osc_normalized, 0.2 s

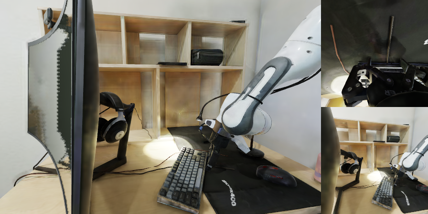R 572 96 4, 16 25 -95, -86 51 0, 88. Camera 18 407 375, 97 -16 -16, -16 -99 0

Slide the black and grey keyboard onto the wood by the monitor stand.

[0.040, 0.053, 0.001, 0.021, -0.014, 0.060, -1.00]
